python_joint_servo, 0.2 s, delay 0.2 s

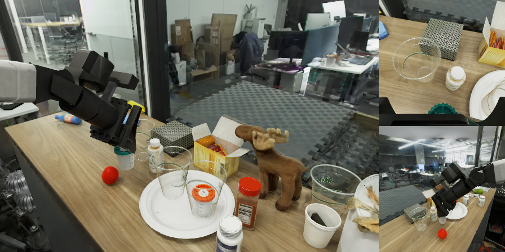R joints 14 127 110 -27 0 0, 560 138 111, 70 17 -69, 24 -97 0, 50. Camera 301 -334 426, 65 62 -45, 69 -72 0
arm.servo_j([0.242, 2.223, 1.928, -0.473, 0.002, -0.001])
arm.gripper.move(0.050)

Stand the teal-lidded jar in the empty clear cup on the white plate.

arm.servo_j([0.137, 2.132, 2.210, -0.731, 0.016, 0.005])
arm.gripper.move(0.045)
